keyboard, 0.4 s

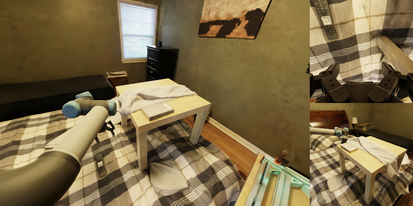R -271 573 501, 38 89 -24, 86 -25 44, 80. Camera 793, 3 51 86, 100 -5 0

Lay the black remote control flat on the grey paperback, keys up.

> a52 f91 w10 k4 q2 j6
